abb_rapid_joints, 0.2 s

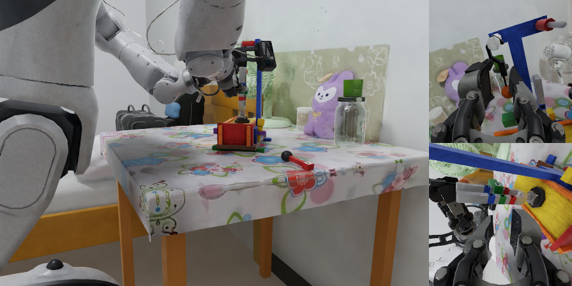R joints -23 -40 -15 -114 46 2 -30, 409 -16 174, 68 65 -33, -2 -44 -90, 22. L joints 43 -50 -4 -84 46 22 51, 465 63 242, 67 -66 33, -60 -75 -27, 19. Camera -22 -813 207, 41 89 -20, 91 -42 0
T_ROB_R: MoveAbsJ [-23.4,-39.6,-15.2,-114.3,46.1,1.8,-30.0], vmax, fine, tool0;
T_ROB_R: g_MoveTo 21.5;
T_ROB_L: MoveAbsJ [43.2,-49.5,-3.5,-83.5,45.5,21.5,51.1], vmax, fine, tool0;
T_ROB_L: g_MoveTo 18.8;

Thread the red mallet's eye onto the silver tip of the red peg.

T_ROB_R: MoveAbsJ [-11.1,-31.9,-18.1,-111.8,37.4,3.4,-6.0], vmax, fine, tool0;
T_ROB_R: g_MoveTo 22.0;
T_ROB_L: MoveAbsJ [45.0,-47.2,-3.0,-84.6,45.8,21.9,52.9], vmax, fine, tool0;
T_ROB_L: g_MoveTo 18.9;
